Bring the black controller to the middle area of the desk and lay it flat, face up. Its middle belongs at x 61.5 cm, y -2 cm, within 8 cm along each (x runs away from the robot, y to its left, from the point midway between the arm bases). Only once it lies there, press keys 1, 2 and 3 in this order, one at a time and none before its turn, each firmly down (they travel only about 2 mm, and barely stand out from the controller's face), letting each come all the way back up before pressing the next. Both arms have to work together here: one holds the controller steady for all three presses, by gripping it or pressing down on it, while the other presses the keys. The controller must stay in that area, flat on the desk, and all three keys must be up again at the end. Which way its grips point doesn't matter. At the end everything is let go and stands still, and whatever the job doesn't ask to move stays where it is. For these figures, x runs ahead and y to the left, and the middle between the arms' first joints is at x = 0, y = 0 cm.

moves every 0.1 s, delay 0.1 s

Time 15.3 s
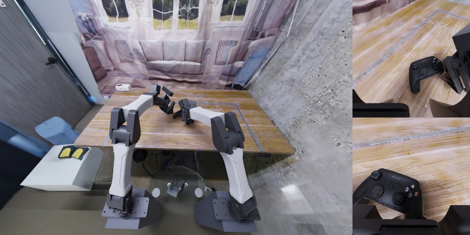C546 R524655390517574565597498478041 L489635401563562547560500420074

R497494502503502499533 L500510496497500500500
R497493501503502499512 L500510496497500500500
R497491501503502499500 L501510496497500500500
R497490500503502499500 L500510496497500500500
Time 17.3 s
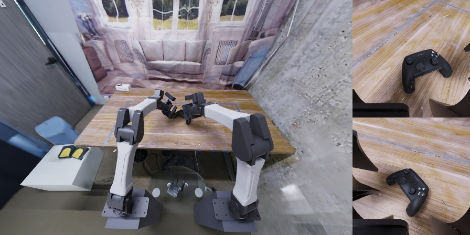C546 R525637385471570565592502539074 L495651398564567538557492418074

R497486493504480502500 L514496527509496499500
R497486492504483502500 L510487531512495499500
R498485493504485502500 L509489530511496499500
R500485494503487502500 L509496524509496500500
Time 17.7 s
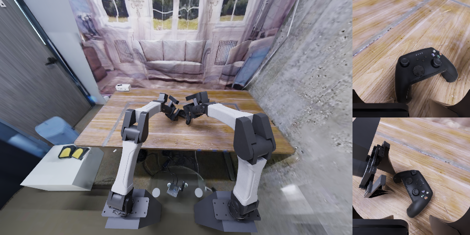C546 R525637384460568561585503553074 L499654400564566539557493418073

R500486494503489501500 L508498521508496500500
R499486494503491501500 L506495520507496500500
R500485495503486501500 L504494518507496500500
R502483496503481502500 L502494516506496500500
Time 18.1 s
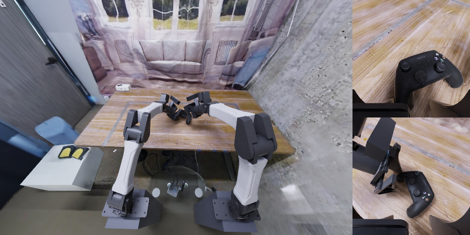C546 R525636384453567558579502561074 L501655402564565541558494418073

R504482497504477502500 L501494514505497501500
R505486497503475502500 L500494514505497501500
R501497493500480501500 L500494514505497501500
R497507488496486500500 L500494512505497501500
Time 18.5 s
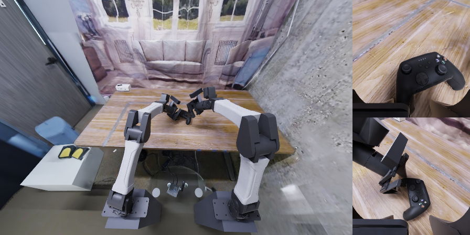C546 R528628388441561553565498576074 L502656403564565541558494419073

R495512485494491500500 L499494512505497501500
R497510486494495500500 L499494512505497501500
R497506490496497500500 L499494512505497501500
R498504491497498500500 L499494512505497501500
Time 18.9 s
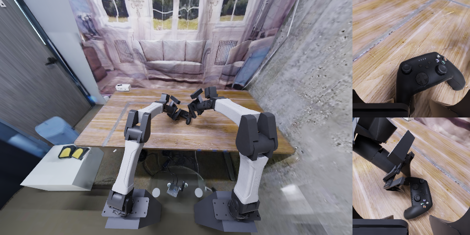C546 R527630386438562549562500578074 L502656403564565541558494419073

R498504492497498500500 L499494512505497501500
R499504492496498500500 L500494511505497501500
R499504492496498500500 L501493510504498500500
R499504492496498500500 L501494507503499500500
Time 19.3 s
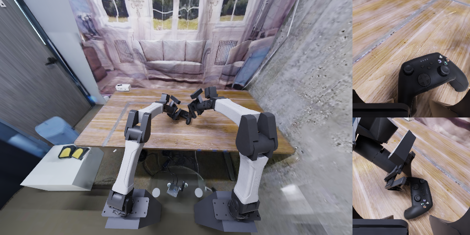C546 R527630386438562549562500579074 L501656405562565544559497420073

R498504492497498500500 L501494506
R498504493497499500500 L500494504
R499504493497499500500 L501493504
R499504493497499500500 L500493504
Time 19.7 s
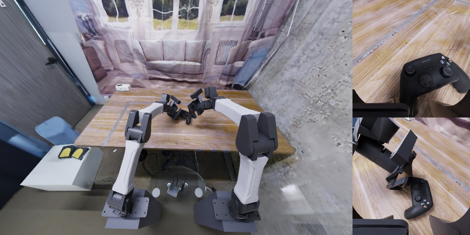C546 R527630386438562548561500579074 L501656405562565544560497420073

R499504493497499500500 L500493504
R499504493497499500500 L501493503
R499504493497499500500 L501493503
R499504493497499500500 L500494503
R499504493497499500500 L501494503
R500504494497499500500 L501494503
R500503495 L500494503
R500503496 L500494503
R500502497 L501493503
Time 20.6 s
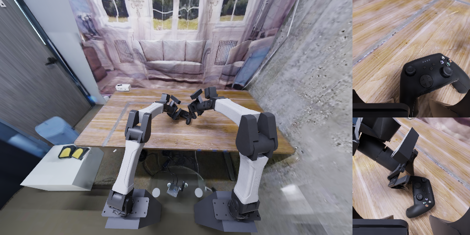C546 R527631385438563547561502579074 L501656405562565544560497420073

R500502498 L501494503
R500502498 L501493503
R500502498 L500493502
R500502498 L500493502
R501502498 L500493502502500499460
R501502498 L500493502502499499460
R500501498 L500493502502499499460
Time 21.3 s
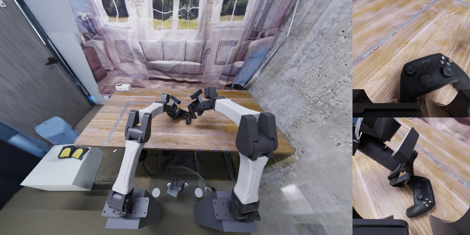C546 R527631385438563547561502579074 L501656405562565545560498420042

R500502498 L500493501501500499460
R501502498 L500493500501500499460
R501501499 L500493501501500499460
R494506503 L500494501
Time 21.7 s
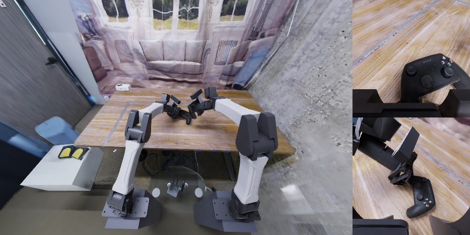C546 R527631385438563546561502579074 L501656405562565545560498420041

R487510508501500500500 L500494501
R483514512502500500500 L500494500
R480513516504500500500 L500494500
R482507518505501500500 L500494501
R488499518506502501500 L500494500
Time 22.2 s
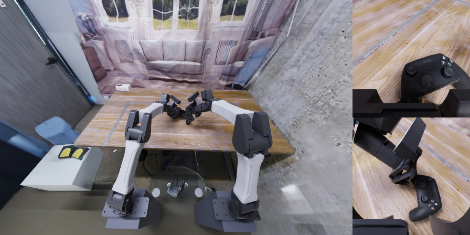C546 R522638385436564542558504582074 L501656405562565545560498420041

R491495520507503501500 L500494500
R492493521507504501500 L500494501
R491494520507504500500 L500494501
R490496519506504500500 L501494501
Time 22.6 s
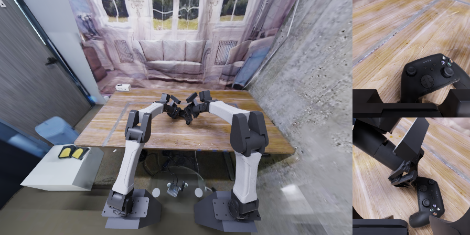C546 R520638387436563544558502582074 L501656405562565545560498420041

R490497518506503500500 L501494500
R491497519506504500500 L500494501
R494496517505504500500 L500494501
R496495516505504500500 L500494501
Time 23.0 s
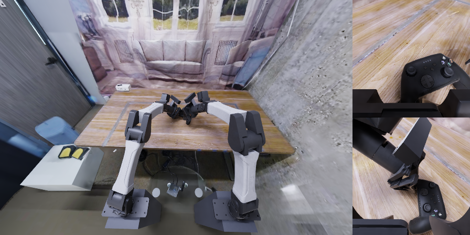C546 R518640388435562544557502582074 L501656405562565545560498420041

R497493515505504500500 L500494500
R497493514505504500500 L500494501
R497493513505504500500 L501495500
R497493513505504500500 L500494500
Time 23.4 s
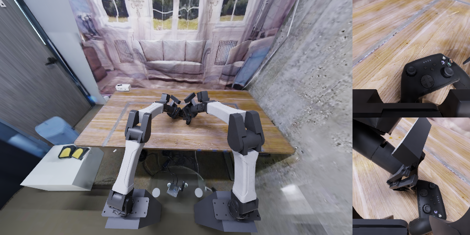C546 R518639388435562544558502582074 L501656405562565545560498420041

R498494513505504500500 L500494500
R498494512504504500500 L500494500
R498494512504504499500 L500494501
R498495511504504499500 L500494500
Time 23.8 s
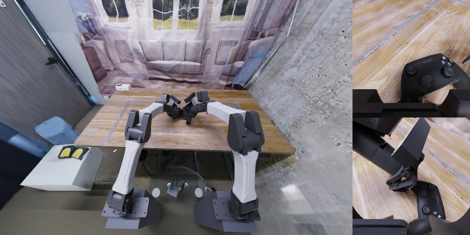C546 R518639389435562545558501582074 L501656405562565545560498420041

R498495511504504499500 L500494501
R498494511504503500500 L501494500
R497494511504503500500 L500494500
R497494511504503500500 L500495500
R497494511504503500500 L500494500
R497494511504503500500 L501494500
R497494511504503500500 L500494500
R498495510503503500500 L500495500
R498496508502502500500 L501495500
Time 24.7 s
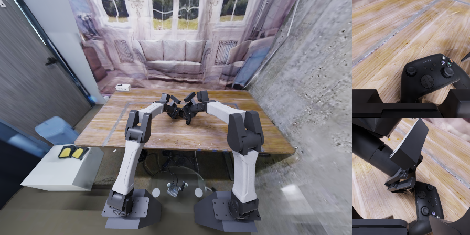C546 R517638390436561547559499581074 L501656405562565545560498420041

R500499504 L501494500
R501500502 L500495501
L500494501
L500494500
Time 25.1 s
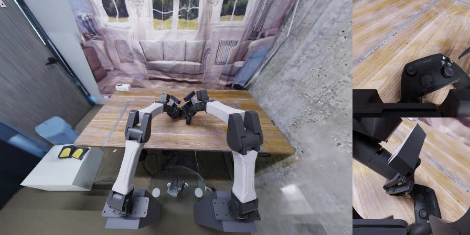C546 R517638391436560548560499580074 L501656405562565545560498420041

L500494501
L500494500
R510493492498502501500 L500495501
R520484483497502502500 L500494501
R516488487497501502500 L500494500
R509491490498500501500 L501494500
R503493494 L500494501
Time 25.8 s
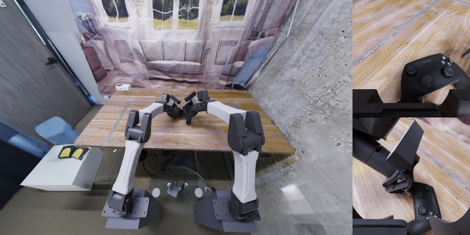C546 R520638391437561549561500579074 L501656405562565545560498420041

R499494495500499501500 L500494501
R500494496 L500494500
R499496498 L500494501
R498497500501499500500 L501495500
R496499502 L500495500
R495500503 L500495500
R495500503 L500495500
R497501502 L500495500
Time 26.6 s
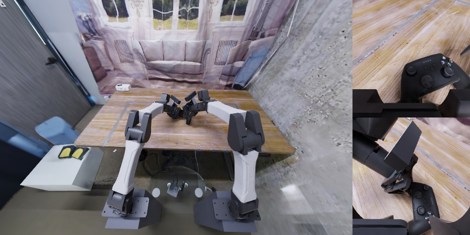C546 R519638391437561549561499579074 L501656405562565545560498420041

L500495500
R499499501 L500495500
R499498501 L500495500
R499498501 L500495500
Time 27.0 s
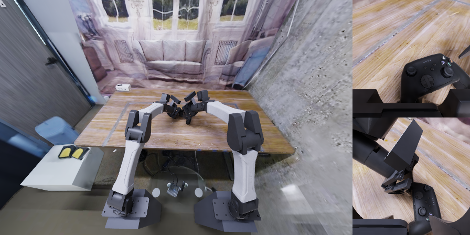C546 R518638391437561548561499580074 L501656406562564545560498420041

R499498501 L500495499
R499498501 L500495499
R500498501 L500495499
R499498501 L500495499
R499498501 L500495499
R499498501 L500495499
R499498501 L500495499
L500495499
L500495499
L500496499
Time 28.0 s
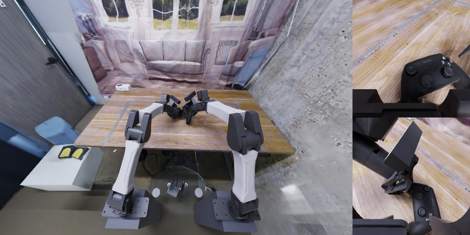C546 R518638392437560549561499580074 L501656406562564545560498420041

L500496499
L500496500
L500496500
L500496500
L500496500
L500496500
L500496500
L500496500
L500496500
R501503499 L500496500
R501506498499500499500 L500496500
R501509496498500499500 L500496500
